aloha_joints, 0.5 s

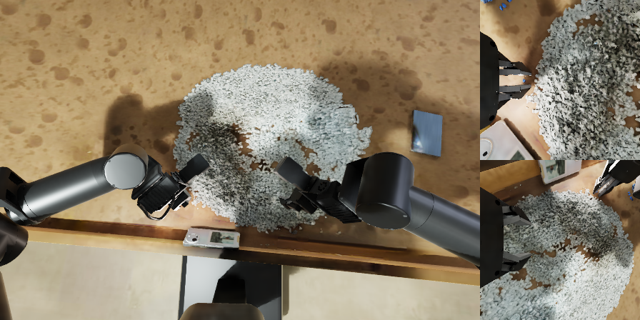R joints -53 -66 72 -132 -90 67 -22, 302 -176 82, 17 26 -95, 82 -57 0, 63. L joints -52 46 -80 -110 118 70 59, 282 151 11, 2 -2 -100, -72 -70 0, 21. Camera 252 -27 762, 19 0 -98, 3 -100 1
[-0.915, 0.808, -1.404, -1.915, 2.065, 1.222, 1.036, 0.20, -0.933, -1.155, 1.250, -2.300, -1.567, 1.177, -0.393, 0.59]

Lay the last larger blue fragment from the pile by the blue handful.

[-0.914, 0.806, -1.404, -1.910, 2.069, 1.222, 1.043, 0.00, -0.933, -1.155, 1.250, -2.300, -1.567, 1.177, -0.393, 0.60]
